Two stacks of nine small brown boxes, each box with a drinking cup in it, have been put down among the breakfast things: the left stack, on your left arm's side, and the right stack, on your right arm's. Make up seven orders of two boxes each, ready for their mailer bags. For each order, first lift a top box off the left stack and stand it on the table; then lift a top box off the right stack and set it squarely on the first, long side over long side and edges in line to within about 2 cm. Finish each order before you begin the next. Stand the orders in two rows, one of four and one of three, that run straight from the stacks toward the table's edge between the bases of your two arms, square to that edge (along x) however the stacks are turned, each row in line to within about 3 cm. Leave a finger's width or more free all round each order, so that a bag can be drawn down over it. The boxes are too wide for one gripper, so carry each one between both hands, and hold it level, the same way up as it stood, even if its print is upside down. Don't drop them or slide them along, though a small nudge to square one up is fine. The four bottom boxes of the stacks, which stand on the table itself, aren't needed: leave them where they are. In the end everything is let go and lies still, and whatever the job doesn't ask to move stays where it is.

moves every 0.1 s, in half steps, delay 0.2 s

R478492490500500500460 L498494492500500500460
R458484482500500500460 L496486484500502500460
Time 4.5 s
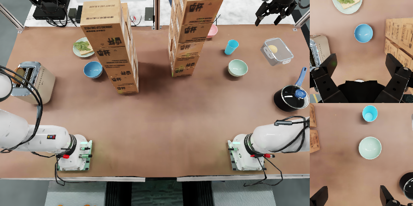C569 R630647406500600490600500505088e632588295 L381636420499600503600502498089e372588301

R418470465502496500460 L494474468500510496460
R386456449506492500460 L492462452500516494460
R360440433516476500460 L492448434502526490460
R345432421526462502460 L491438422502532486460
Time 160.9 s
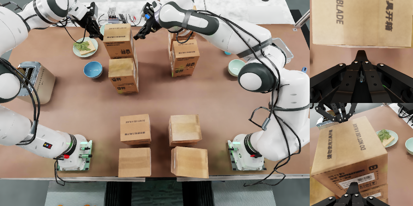C569 R466677420424565499516521596000e594624332 L423678420538593500506497400001e376589304

R446504502498498506500 L550502520498498494500
R450506500498498506500 L550502518498498494500
R452504496498500506500 L550502516496500494500
R456504490498500506500 L546502512496500492500
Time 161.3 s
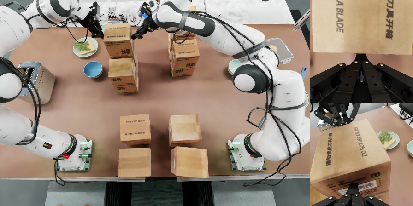C569 R463678421424565498515521597000e592628333 L425678421538593500506498400001e377590304

R460504486498500506500 L542502508496500492500
R462482484498500506500 L538478502496500494500
R464458482498498506500 L532456494494502494500
R466430478498498506500 L530428488496502496500
R466404474498498506500 L528404482496502498500
R482402452498498502500 L536402458
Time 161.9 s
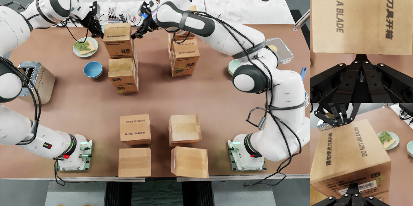C569 R463677421424564498515521597000e592627332 L425677421538592500506498400001e377590304

R498412434498496498500 L544410438
R504436430 L548432432
R517452420496496494500 L559444424
R527460414496496492500 L567452418
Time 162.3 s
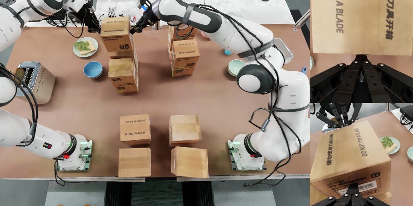C569 R464664418423564498514521597000e594622330 L426665417539592500506498400001e375588300

R531462412496494492500 L571454416
R539462408496494490500 L577456411498502500500
R543464404496494490500 L581456409
R541468410496494490500 L577460415
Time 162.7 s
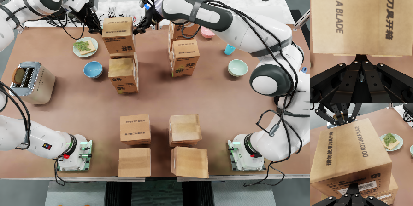C569 R470658409427568496514520597000e599611323 L432659409538592500505498400001e374586293

R543474410496494488500 L581466419502502500500
R545478412498494488500 L583472423
R543482418498496488500 L582478431
R547488420500494488500 L586486433
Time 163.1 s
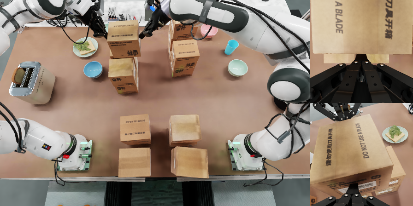C569 R479654398432573494512519597000e605602314 L441654397538592499504497400001e372585285

R551492420500492488500 L588492435504500498500
R548496426500492488500 L586494439
R550500430500490488500 L588500439
R550504432502488490500 L590502439
